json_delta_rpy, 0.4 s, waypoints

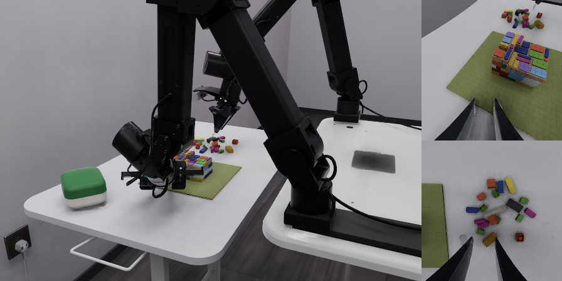R 327 -127 72, 28 0 -96, 1 -100 1, 31. L 343 155 26, 34 -75 -56, -91 -42 2, 26. Camera -72 841 409, 38 -86 -34, -91 -40 0

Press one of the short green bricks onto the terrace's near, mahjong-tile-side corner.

{"right": {"position": {"x": 56.1, "y": -67.3, "z": -29.3}, "rotation": {"roll": 0.1, "pitch": 11.6, "yaw": -12.6}, "grip": 0.28}, "left": {"position": {"x": 3.0, "y": -0.7, "z": -8.4}, "rotation": {"roll": 0.4, "pitch": -0.1, "yaw": 0.0}, "grip": 0.00}}
